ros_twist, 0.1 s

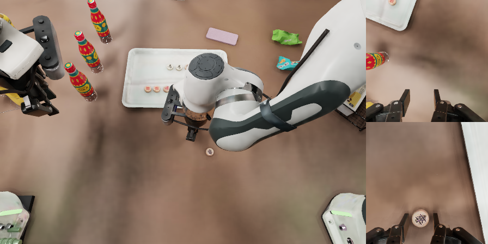R 276 -52 13, 0 0 -100, 97 -25 0, 39. L 242 298 261, -1 0 -100, -93 -38 1, 41. Camera 0 0 700, 41 -2 -91, 0 -100 2

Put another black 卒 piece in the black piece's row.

right_twist: {linear: {x: 0.001, y: 0.003, z: 0.004}, angular: {x: -0.02, y: 0.01, z: 0.00}}
right_gripper: {position: 0.000}
left_twist: {linear: {x: -0.014, y: -0.114, z: -0.079}, angular: {x: 0.00, y: 0.00, z: -0.69}}
left_gripper: {position: 0.041}
